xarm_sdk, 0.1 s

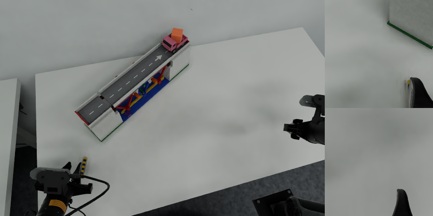R 206 -395 126, 37 -17 -91, -42 -91 0, 44. L 277 273 87, 79 -23 -58, -31 -95 -6, 25. Camera 98 54 740, 41 -11 -90, -26 -97 0
right.set_servo_cartesian([205.8, -394.8, 125.6, 179.7, -23.9, -24.6])
right.set_gripper_position(372)
left.set_servo_cartesian([277.5, 273.4, 86.8, -174.2, -54.7, -23.1])
left.set_gripper_position(214)

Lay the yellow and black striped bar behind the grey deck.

right.set_servo_cartesian([205.9, -394.8, 125.8, 179.7, -24.0, -24.6])
right.set_gripper_position(377)
left.set_servo_cartesian([263.7, 266.6, 71.4, -178.3, -53.4, -20.6])
left.set_gripper_position(207)
